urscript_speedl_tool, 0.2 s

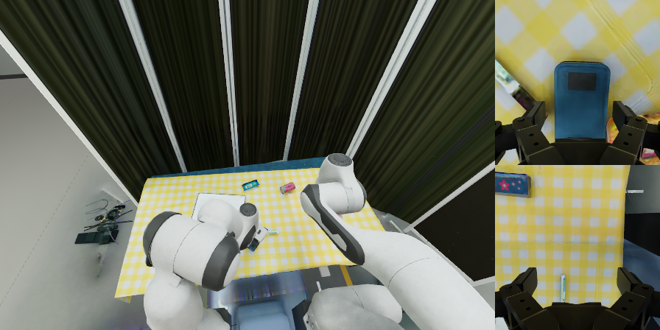R 278 770 409, 2 100 0, 9 0 -100, 85. L -12 1043 393, 0 100 0, -60 0 -80, 71. Camera 1071, -2 75 66, 100 2 0

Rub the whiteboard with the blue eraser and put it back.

speedl(in_tool([0.000, 0.000, 0.000, 0.00, 0.00, 0.00]), a=5) # right
rq_move(0) # right
speedl(in_tool([-0.001, 0.000, -0.100, 0.00, 0.00, 0.00]), a=5) # left
rq_move(44) # left
